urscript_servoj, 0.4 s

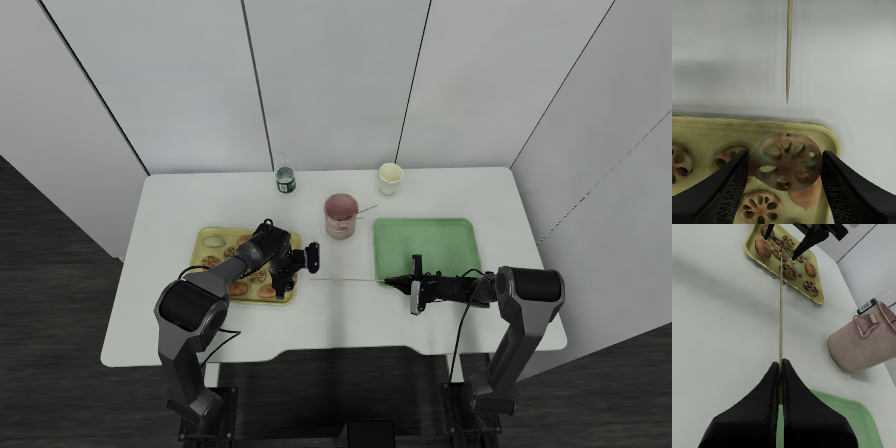R joints -5 115 -32 -81 -64 -27, 294 -135 67, 31 87 -39, 80 -2 59, 1. L joints -28 108 -69 -2 53 67, 310 134 61, 1 -6 -100, -100 5 -1, 56. Camera -96 30 1034, 50 -2 -86, -2 -100 2
servoj([-0.0939, 1.9986, -0.5618, -1.4137, -1.1184, -0.4695]) # right
rq_move(252) # right
servoj([-0.4851, 1.8889, -1.2028, -0.0367, 0.9205, 1.1702]) # left
rq_move(113) # left

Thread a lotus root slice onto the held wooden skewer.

rq_move(255) # right
servoj([-0.4995, 1.9067, -1.2424, -0.0366, 0.9545, 1.1550]) # left
rq_move(118) # left
